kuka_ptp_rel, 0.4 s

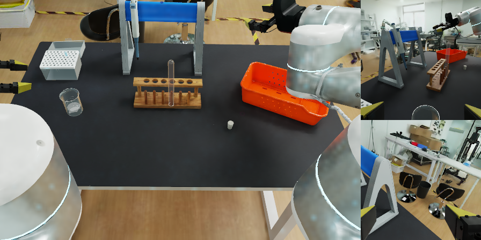R joints -83 66 -26 106 -3 98 -21, 948 -252 273, 75 56 -35, 64 -74 20, 85. L joints 91 93 34 87 7 25 29, 731 460 195, 37 -86 -35, -92 -40 1, 85. Camera 40 21 820, 64 -2 -77, -1 -100 2

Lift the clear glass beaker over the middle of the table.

L: PTP_REL {A1 -6.95, A2 -3.63, A3 4.13, A4 -8.44, A5 2.45, A6 -2.48, A7 6.86}
